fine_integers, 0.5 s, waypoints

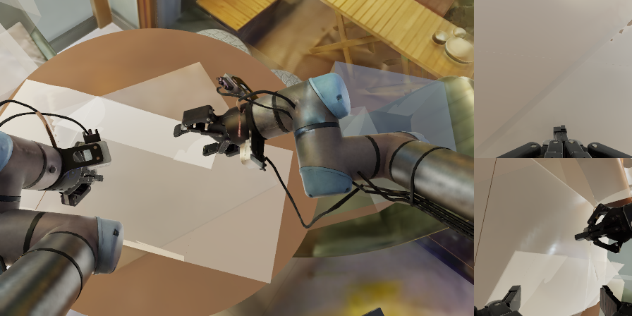R 529 -83 138, 30 66 -69, 29 63 72, 87. L 551 116 44, 19 -37 -91, 82 -46 35, 0. Camera 217 52 751, 36 -31 -88, -36 -91 18
52928,-8325,13845,5935,26789,11455,8723,55056,11616,4359,23730,13265,-235,45

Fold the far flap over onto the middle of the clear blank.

52385,-7248,10325,6057,27249,10676,8756,54946,11687,4161,23769,13295,-273,0
